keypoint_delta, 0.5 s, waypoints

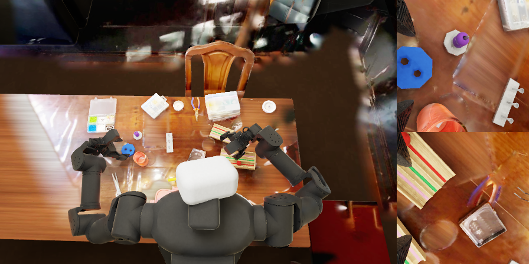R 140 1268 373, -37 93 -3, -59 -21 78, 92. L -408 1291 389, 43 87 26, 52 0 -86, 88. Camera 1345, -1 94 35, 100 1 0

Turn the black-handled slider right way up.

R547549552312406548505440588 L500500500502500497498500504
